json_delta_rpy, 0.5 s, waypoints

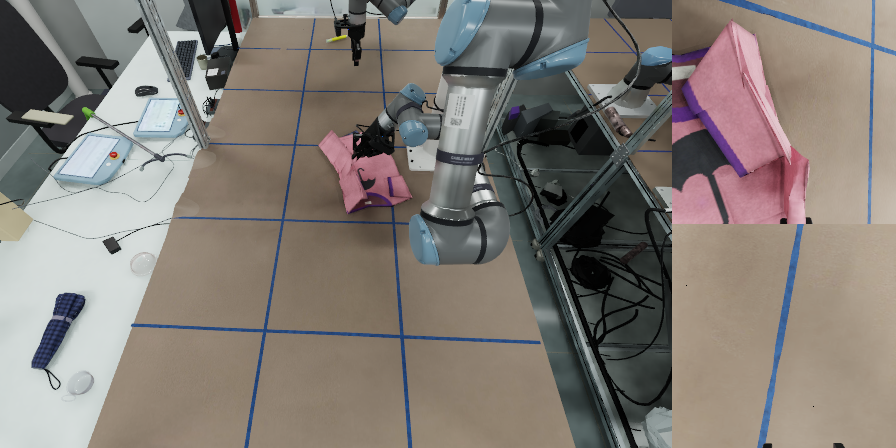R 345 -435 141, 0 0 -100, 16 -99 0, 44. L 345 187 123, 55 0 -84, 84 0 55, 12. Camera 379 1116 1001, 3 -58 -81, -100 -3 -1

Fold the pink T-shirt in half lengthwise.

{"right": {"position": {"x": 0.1, "y": -0.2, "z": 0.0}}, "left": {"position": {"x": 99.0, "y": 2.2, "z": 45.1}, "rotation": {"roll": 0.1, "pitch": 11.9, "yaw": 2.8}, "grip": 0.00}}
